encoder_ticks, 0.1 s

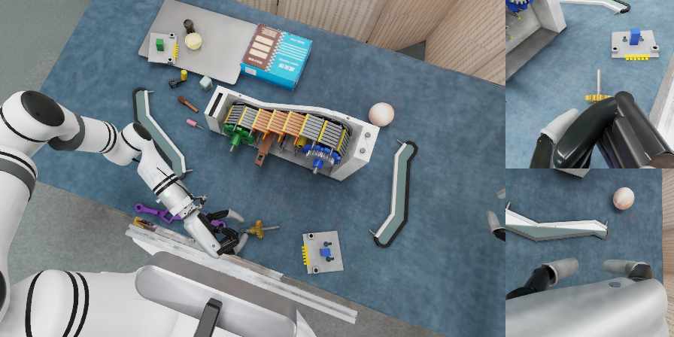R joints -27 -81 65 -93 44 -36 201, 349 -408 220, 44 40 -81, 88 -1 47, 27, tips 3 98 122, -8 124 146, -14 81 85, -30 80 74, -46 82 66. L joints -48 -101 0 -56 -7 -75 241, 162 26 61, 45 -62 -64, -86 -50 -12, 27, tips 8 96 122, 27 120 144, 22 86 74, 40 82 70, 57 84 62. Camera 138 -5 751, 24 8 -97, 33 -94 1
1743,1128,2783,984,2552,1634,4333,27,3,98,122,-8,124,146,-14,81,85,-30,80,74,-46,82,66,1504,898,2051,1411,1972,1194,4787,27,8,96,122,27,120,144,22,86,74,40,82,70,57,84,62

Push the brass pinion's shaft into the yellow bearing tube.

1743,1127,2782,985,2552,1633,4333,34,3,98,121,-8,123,145,-14,81,85,-30,80,74,-46,82,67,1504,898,2051,1411,1972,1194,4787,33,8,97,121,27,120,144,22,86,74,40,82,70,57,84,62
